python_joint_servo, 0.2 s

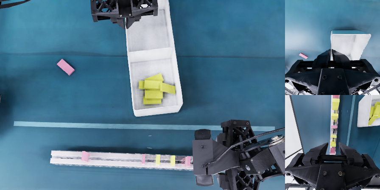R joints 24 -4 39 -8 41 29, -116 -149 97, 0 29 -96, 100 1 1, 41. L joints 29 27 -4 1 66 -68, 227 60 62, 0 0 -100, 12 -99 0, 2. Camera -167 6 798, 27 1 -96, 1 -100 -1
right.servo_j([0.426, -0.077, 0.674, -0.144, 0.715, 0.514])
right.gripper.move(0.041)
left.servo_j([0.510, 0.477, -0.064, 0.009, 1.149, -1.189])
left.gripper.move(0.002)

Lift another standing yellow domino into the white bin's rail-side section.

right.servo_j([0.427, -0.071, 0.672, -0.142, 0.718, 0.514])
left.servo_j([0.507, 0.474, -0.055, 0.009, 1.144, -1.195])
left.gripper.move(0.000)
